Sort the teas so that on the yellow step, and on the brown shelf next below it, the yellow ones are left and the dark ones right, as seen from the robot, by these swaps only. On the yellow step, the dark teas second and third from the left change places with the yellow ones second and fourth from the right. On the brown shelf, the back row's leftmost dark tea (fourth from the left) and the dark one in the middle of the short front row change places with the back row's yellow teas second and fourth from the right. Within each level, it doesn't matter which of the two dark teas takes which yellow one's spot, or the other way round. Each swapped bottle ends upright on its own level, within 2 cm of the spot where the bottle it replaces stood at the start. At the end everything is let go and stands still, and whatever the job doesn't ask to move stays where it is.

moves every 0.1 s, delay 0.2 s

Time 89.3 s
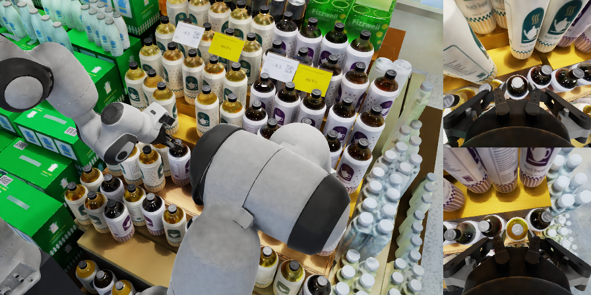C549 R573742396519594527581500442052e521599322 L465742465540582541572500431052e397609396

R502506502500501500460 L501504502500500500460
R502505502500501500460 L501502502500500500460
R501501501500500499460 L501499500500500500460
R500500501500500499461 L500499499500501501462
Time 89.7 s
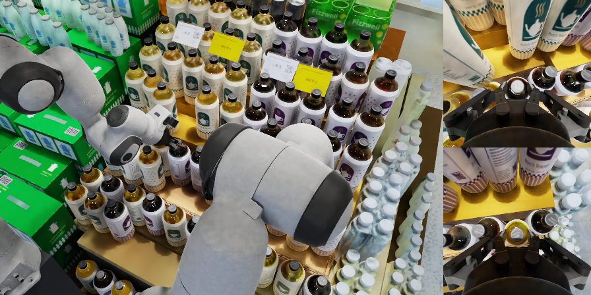C549 R574744397520594527581500441034e522602325 L465744466540582541572500431033e399612398

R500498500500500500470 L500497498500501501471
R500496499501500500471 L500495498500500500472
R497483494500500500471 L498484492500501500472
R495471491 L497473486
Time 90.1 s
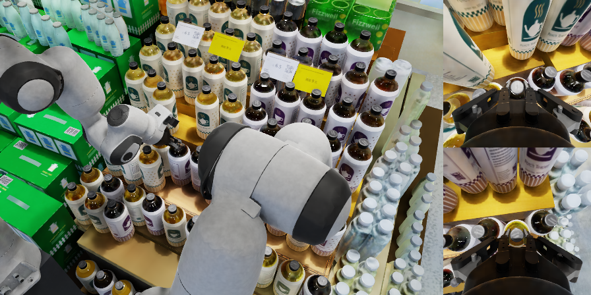C549 R574744397520594527581500441029e521600323 L465744466539582541572500430029e398610396

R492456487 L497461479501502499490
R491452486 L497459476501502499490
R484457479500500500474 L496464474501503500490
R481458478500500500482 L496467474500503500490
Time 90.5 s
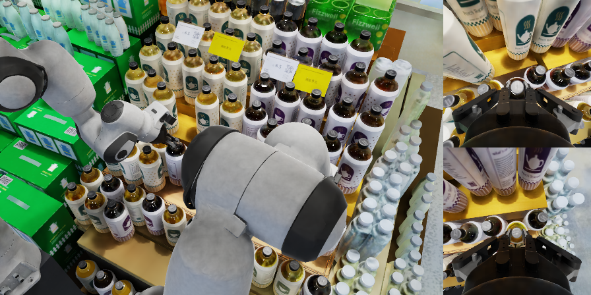C549 R570727391520594527581500441014e512592310 L464732456541583539569500428029e392602388

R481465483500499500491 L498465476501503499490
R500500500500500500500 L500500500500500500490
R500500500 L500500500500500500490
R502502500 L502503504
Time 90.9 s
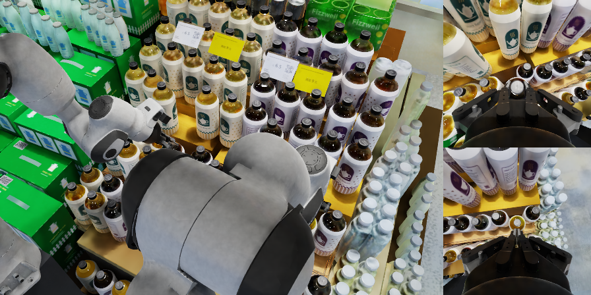C549 R566718387520594527581500441001e503587299 L462726450540584537568500426029e387596381

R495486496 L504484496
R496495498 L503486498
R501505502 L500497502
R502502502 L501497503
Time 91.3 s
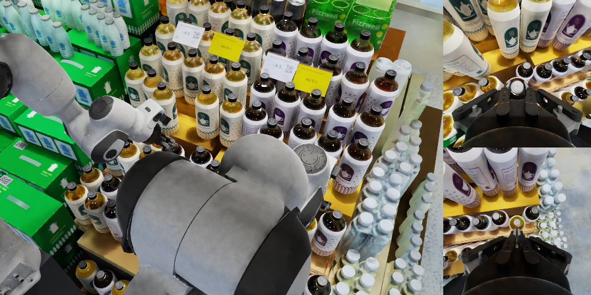C549 R565716386520594527581500441001e502587298 L462726449541584537567500426029e387596382

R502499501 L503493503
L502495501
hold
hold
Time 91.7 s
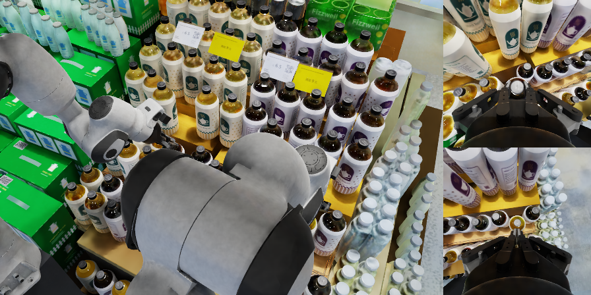C549 R566716386521594528581500441001e503587299 L463725450541583538567500426029e387596382

hold
hold
hold
hold
hold
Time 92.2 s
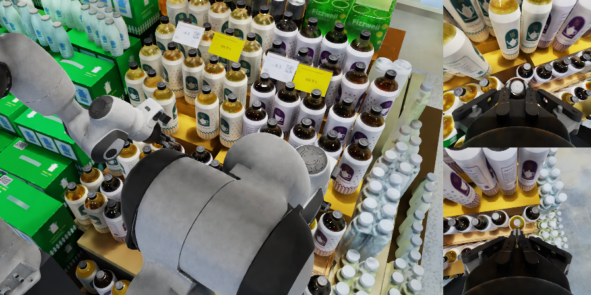C549 R566716386520594528581500441001e504587300 L463725450541583538567500426029e387596381

R500508501500499500540
R500515501500499500540
R500521501500500500540
R501517501500500500539
R501513502500500500530
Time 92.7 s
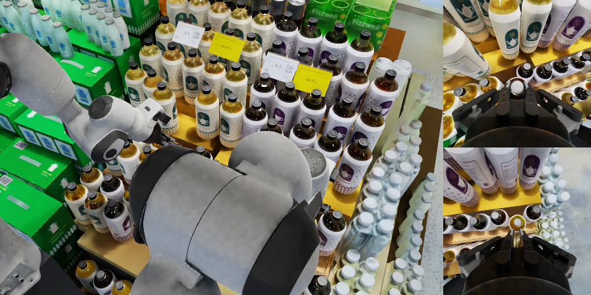C549 R565722386520594528581500442026e506588303 L463725450541583538567500426029e387596381

R501507502500500500521
R501507501500500500512
R500506501
R500507501
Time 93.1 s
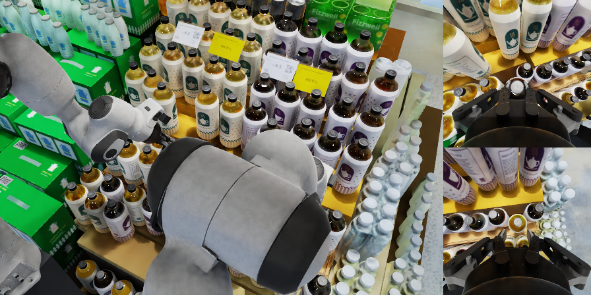C549 R566726386520594528582500442052e509590306 L463725450541583538567500426029e387596381

R500507501
R501507501
R501507502
R501504502
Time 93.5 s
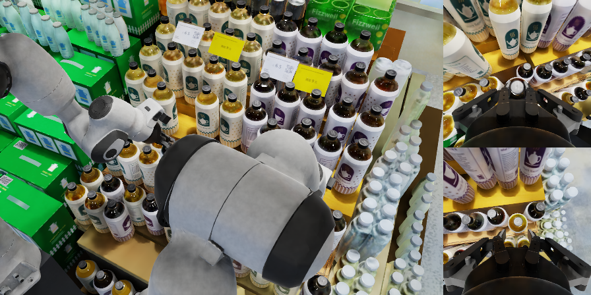C549 R566729386520594528582500442052e511590308 L463725450541583538567500426029e387596381

hold
hold
hold
hold
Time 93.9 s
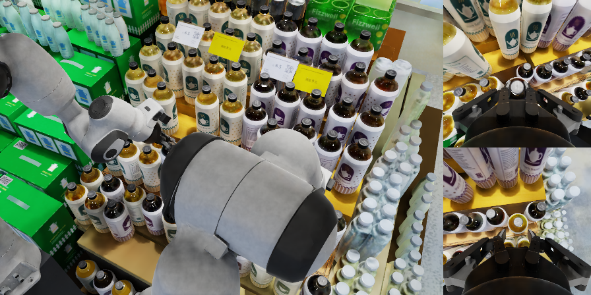C549 R566730387520594528581500442052e512591310 L463725450541583538567500426029e387596381

R503506504
R506512507
R511524513
R513530516
R511526513
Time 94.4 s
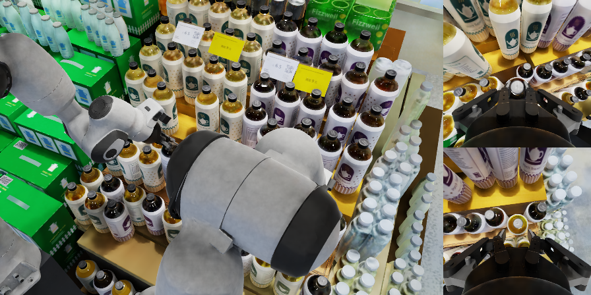C549 R568736390520594527581500442052e516595315 L463725450541583538567500426029e387596381

R506517508
R503510504
R501506502500500500460
R501504502500500500460
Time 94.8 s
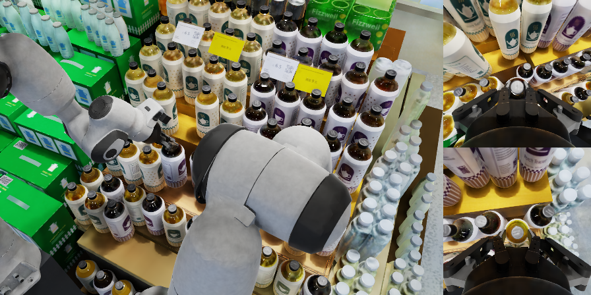C549 R571742393520594527581500442050e521599322 L463725450541583538567500426029e387596381

R500500501500500500460
R500499501500500500461
R499498500500500500470
R499496499500500500472
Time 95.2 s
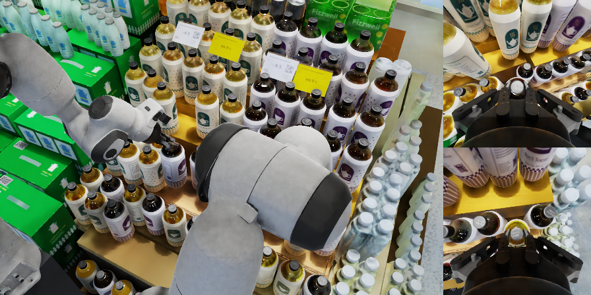C549 R571743393520594527581500442028e521600322 L463725450541583538567500426029e387596381

R497483496500500500472
R495471494500500500472
R493455491
R491450488
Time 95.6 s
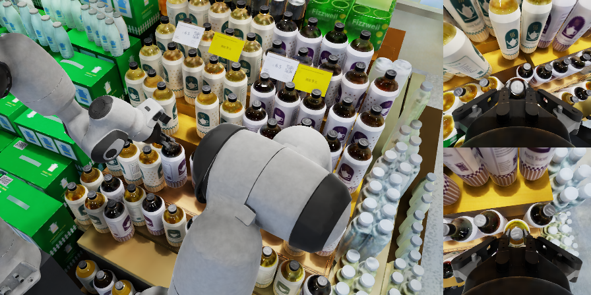C549 R570739391519594527581500442028e518597317 L463725450541583538567500426029e387596381

R486450486
R483451486
R484461491501498500490
R487471494
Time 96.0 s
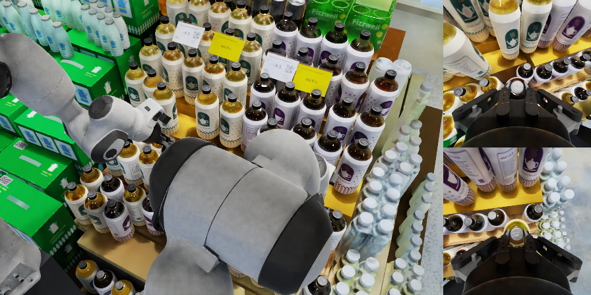C549 R565720386519594527581500442028e506588303 L463725450541583538567500426029e387596381

R495487499
R500494501
R502496502
R502496503
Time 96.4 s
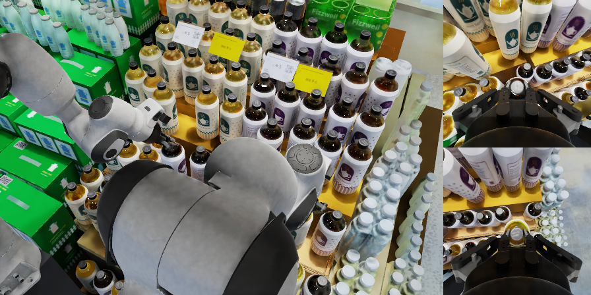C549 R561714383518595527582500443028e498586295 L463725450541583538567500426029e387596381

R502496503
R502496503
R501497502
R500498501
hold
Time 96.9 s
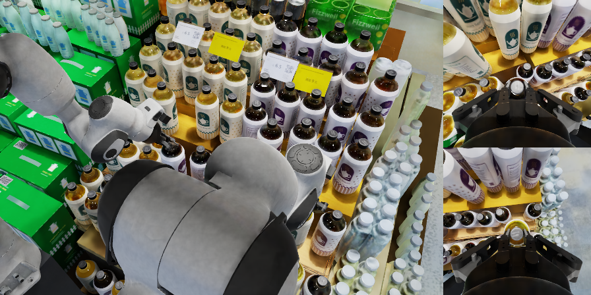C549 R561713384519594528582500443028e498586295 L463725450541583538567500426029e387596381

hold
hold
hold
hold
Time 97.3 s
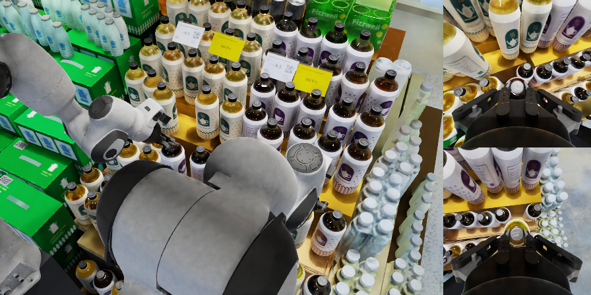C549 R561713384519594528582500443028e496585293 L463725450541583538567500426029e385594379

hold
R488489498500497500490 L501484491500502500490
R476479497500495500490 L502469482500503500490
R470478497500495500490 L500459477500503500490
R475485499500496500490 L497464480500502500490
R482493501500496500490 L496470486500502500490
R490495502 L497483494
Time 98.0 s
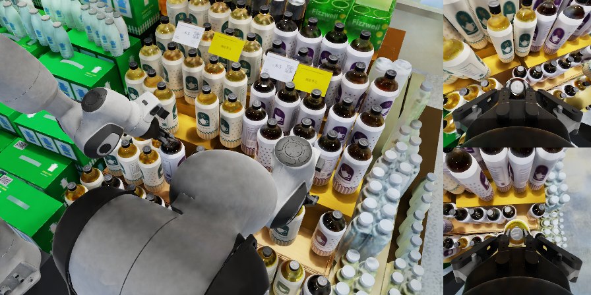C549 R550705383517594529587500450028e489585285 L464709442544582536564500423029e376589370

R486494503500497500490 L496479495
R483495504500496500490 L493475495
R477494506500495500490 L491464493
R486495503 L494475495
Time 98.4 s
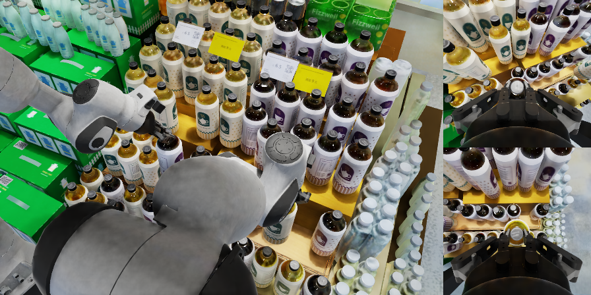C549 R544703385516594530589499455028e486585281 L462699440544582536563500423029e368586362

R488497503500497500490 L491481500500499500490
R485498506500495500490 L488480504500498500490
R477496510500494501490 L483467505501497500490
R472495512500493501490 L479466506501496500490
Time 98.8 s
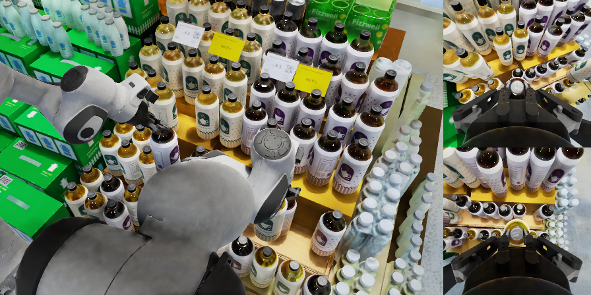C549 R539702386514594531592499460028e485585279 L459691439544582537565499424029e359585354

R473495513500492500490 L478474509500495500490
R482497510501495500490 L486487508
R480499511500495500490 L484489512500496500490
R477500513500493500490 L480489515500494500490
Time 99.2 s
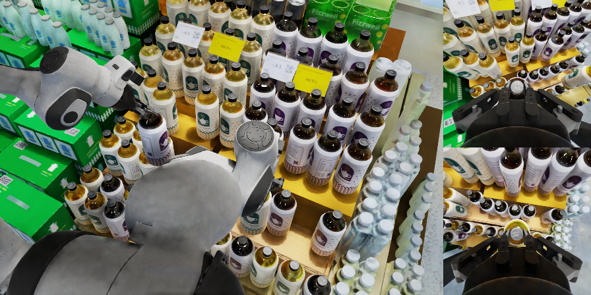C549 R527700391510594532595500470028e485586278 L450679442542582539569499428029e350586345

R467500518500492500490 L471486521501493500490
R467500520500492501490 L470488522501493501490
R471501519500492500490 L472494521501493500490
R471502520500492500490 L473499523500492501490
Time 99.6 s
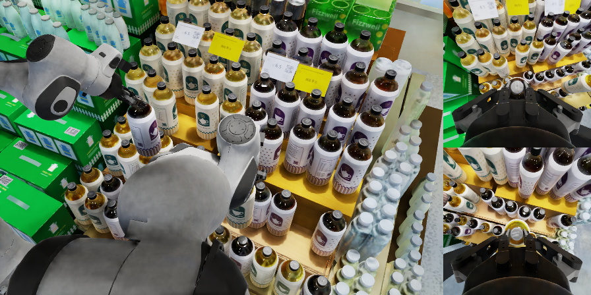C549 R516700396507594533598500480028e485585279 L441675449539581543575499434029e348586342

R470503520500493500490 L476499521501493500490
R470503520500493500490 L480499518501494500490
R471503520500493500490 L483499516500495500490
R471504521501493500490 L485500515500495500490
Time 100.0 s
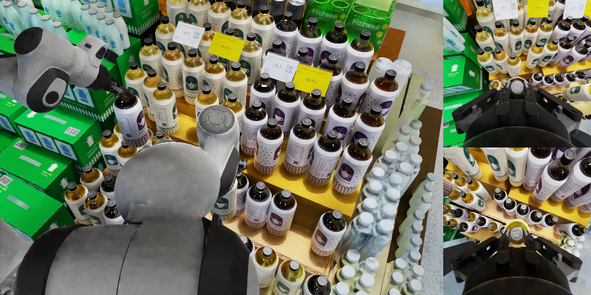C549 R501701404503594533600500493028e487585285 L430675458534581547582499443029e348586340

R471504521501494500490 L488500513500496501490
R472505522500494500490 L491501511501497501490
R472505522499494500490 L491501511501497500490
R473507524500495501490 L492500510
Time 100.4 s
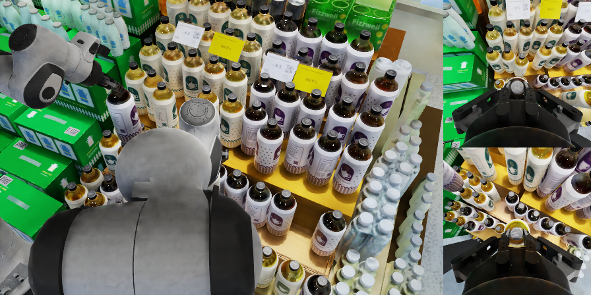C549 R490702411500594534600500502028e488585292 L425675461531581549585499447029e349586341

R474508524500495500490 L495500507500498500490
R475509524500495500490 L497500504
R476510526500496500490 L499500503
R477511528500496500490 L500499503
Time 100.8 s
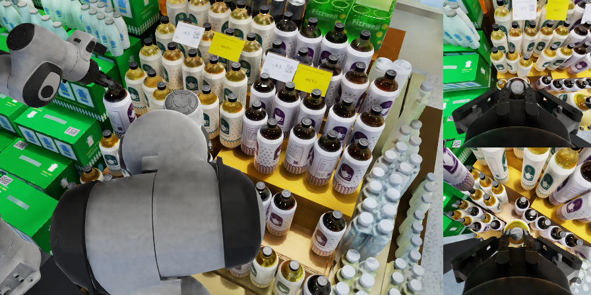C549 R478705421496594533599500512028e490587304 L422675464530581550586499449029e350586341

R478512528501497500490 L500499503
R480515527500497500490 L500499503
R481517527 L500500502
R483519528500498500490 L500500502
